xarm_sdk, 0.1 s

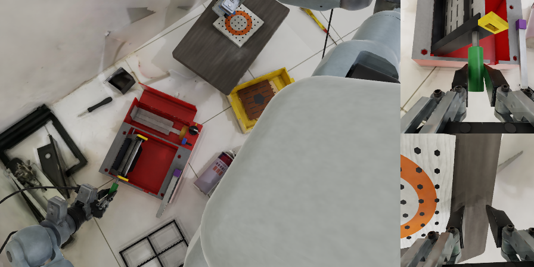R 410 -576 187, 37 -18 -91, 93 1 37, 28. L 359 163 184, -9 -59 -80, -96 -16 23, 19. Camera 113 39 1200, 11 -17 -98, -85 -53 0
right.set_servo_cartesian([410.3, -575.9, 187.3, 157.9, 10.0, 86.8])
right.set_gripper_position(235)
left.set_servo_cartesian([358.6, 162.7, 183.7, 164.1, -33.2, -71.7])
left.set_gripper_position(156)

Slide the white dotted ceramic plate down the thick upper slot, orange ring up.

right.set_servo_cartesian([398.2, -574.6, 181.8, 157.9, 9.8, 86.8])
right.set_gripper_position(234)
left.set_servo_cartesian([358.5, 162.6, 183.7, 164.0, -33.2, -71.7])
left.set_gripper_position(0)
